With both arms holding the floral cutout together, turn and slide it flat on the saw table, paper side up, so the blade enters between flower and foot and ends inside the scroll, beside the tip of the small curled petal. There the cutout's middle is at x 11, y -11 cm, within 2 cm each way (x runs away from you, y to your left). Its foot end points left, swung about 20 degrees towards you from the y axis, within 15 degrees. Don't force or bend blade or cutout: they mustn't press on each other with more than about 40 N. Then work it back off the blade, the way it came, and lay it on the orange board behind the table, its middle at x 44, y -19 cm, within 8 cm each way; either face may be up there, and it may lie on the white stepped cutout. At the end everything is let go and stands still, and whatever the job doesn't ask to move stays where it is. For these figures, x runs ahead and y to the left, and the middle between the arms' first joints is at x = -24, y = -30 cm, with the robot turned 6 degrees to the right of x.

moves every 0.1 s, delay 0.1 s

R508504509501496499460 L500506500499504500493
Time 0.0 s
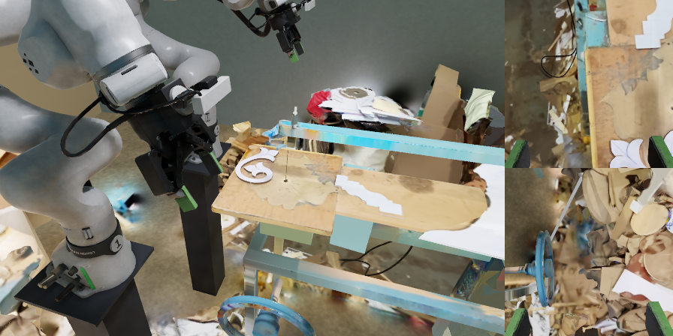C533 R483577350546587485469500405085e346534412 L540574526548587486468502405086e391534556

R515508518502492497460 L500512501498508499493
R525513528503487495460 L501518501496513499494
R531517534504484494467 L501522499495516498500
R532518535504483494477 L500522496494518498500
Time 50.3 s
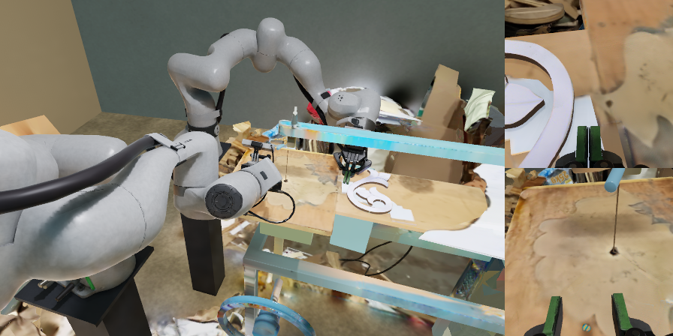C533 R508636445525545586596501472038e423561317 L577657468466558425409499540000e515577589

L500507500
L500507501
L499507501
L499507501
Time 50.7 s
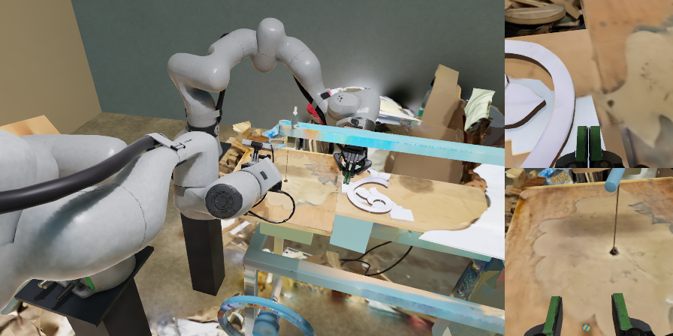C533 R508636445525545586596501472038e423561317 L577657467467558425409500540000e515577590

L499508504
L498508506
L497508510
L496508514
L496508514
L495508518
L494508521
L494508522
L493508523
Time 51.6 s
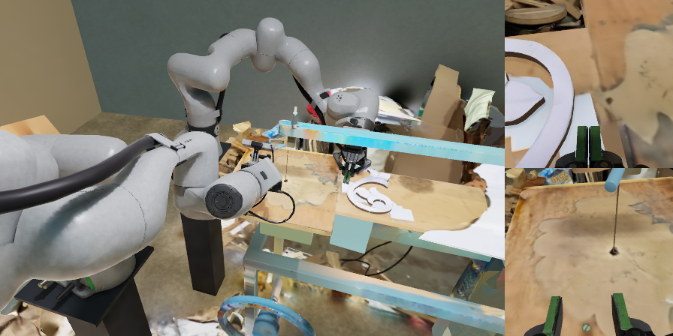C533 R508636445525545586596501472038e423561317 L577657469468557425408501540000e514577591

L493508523
L492508523
L492508523
L491508524503502501500
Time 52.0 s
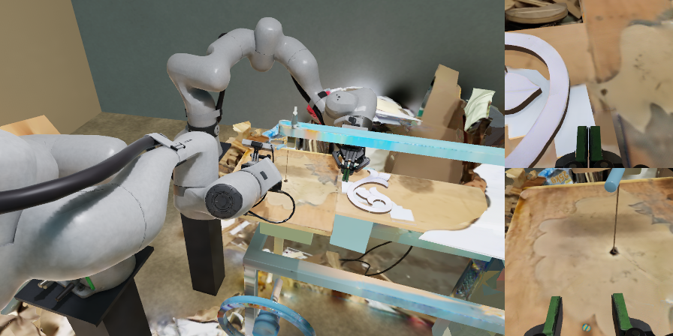C533 R508636445525545586596501472038e423561317 L577657472469557424408502539000e512577593

L491507520503502501500
L491504517503502501500
L491504516503502501500
L491504516503502501500
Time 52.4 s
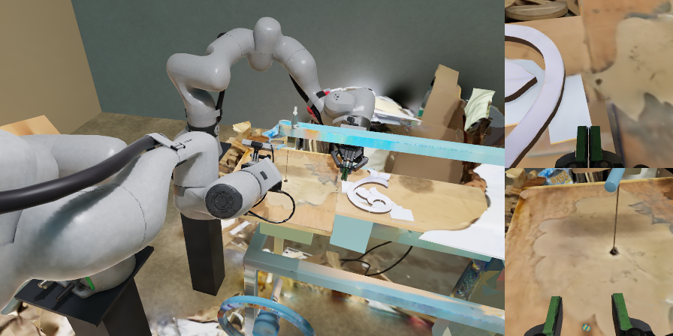C533 R508636445525545586596501472038e423561317 L577658474469557424408501539000e511577594

L491504515503502501500
L492504514503503501500
L492504514503503501500
L492504513503503501500
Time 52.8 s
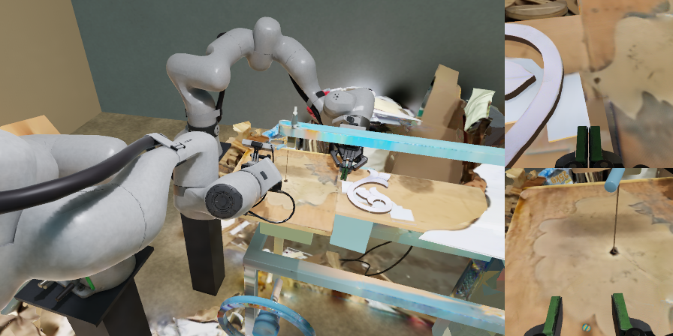C533 R508636445525545586596501472038e423561317 L577658475469557424408501538000e511577594

L493504512503502501500
L494504510
L495504508
L496504506
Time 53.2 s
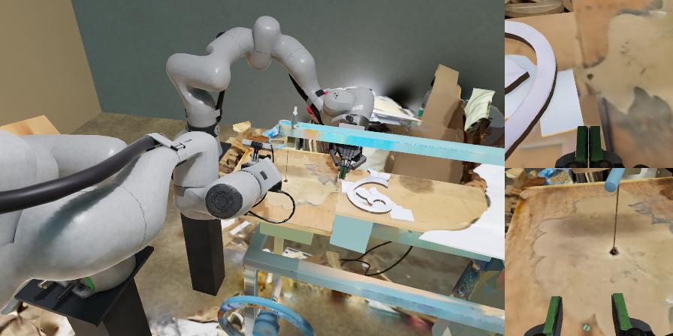C533 R508636445525545586596501472038e423561317 L576658476468557425408501539000e510576595

L496504506
L496504506
L498499504502499500540
L500494503502496500540
L505494500502491500540
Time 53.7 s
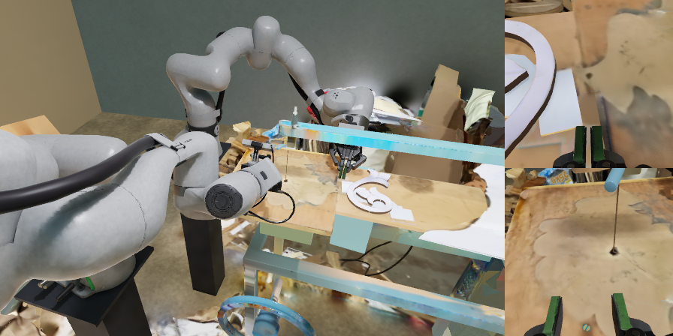C533 R508636445525545586596501472038e423561317 L576658477468558425408501539012e510576595

L509493496501488501535
L508493495501489501527
L508494492500490501518
L508494491500491501509
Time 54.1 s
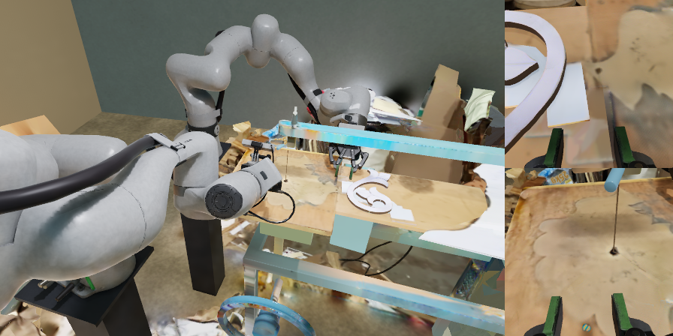C533 R508636445525545586596501472038e423561317 L578659477475559423405501531047e509575596

L509494490500491501500
L509494490500491501500
L507496490500493501500
L506498489500494501500
